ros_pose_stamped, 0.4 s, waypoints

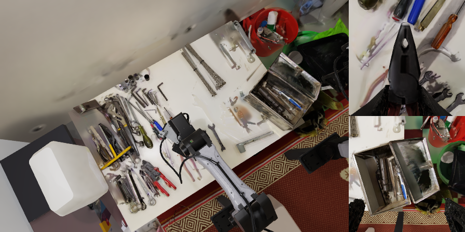R 274 -272 306, 44 1 -90, 0 -100 -1, 94. L 362 272 109, 14 11 -98, 50 -87 -2, 33. Camera 316 335 1032, 16 -10 -98, -53 -85 0
right_pose: {position: {x: 0.2743, y: -0.2723, z: 0.3059}, orientation: {x: -0.975, y: 0.001, z: -0.224, w: 0.007}}
right_gripper: {position: 0.0939}
left_pose: {position: {x: 0.3622, y: 0.2721, z: 0.1088}, orientation: {x: -0.962, y: -0.256, z: -0.083, w: 0.033}}
left_gripper: {position: 0.0326}

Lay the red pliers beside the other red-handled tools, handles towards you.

right_pose: {position: {x: 0.2741, y: -0.2723, z: 0.3060}, orientation: {x: -0.975, y: 0.001, z: -0.224, w: 0.007}}
right_gripper: {position: 0.0940}
left_pose: {position: {x: 0.3288, y: 0.3592, z: 0.0640}, orientation: {x: -0.992, y: -0.033, z: -0.118, w: 0.019}}
left_gripper: {position: 0.0000}
